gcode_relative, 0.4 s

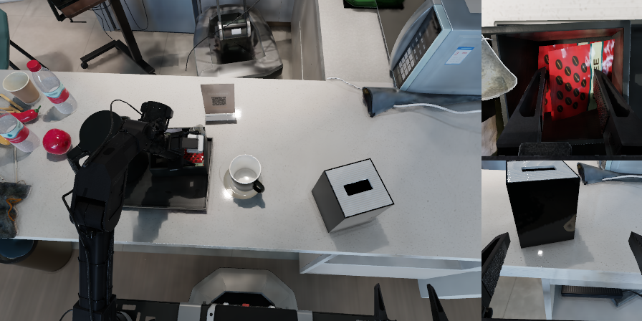R 121 -323 163, 100 5 -4, 5 -100 2, 101. L 461 181 54, 21 -49 -85, -98 -3 -22, 38. Camera 67 18 855, 44 2 -90, 6 -100 0

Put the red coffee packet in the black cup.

T2 G91 G1 X-1.7 Y-0.6 Z4.9 A0.0 B0.8 C-0.4 S25.5
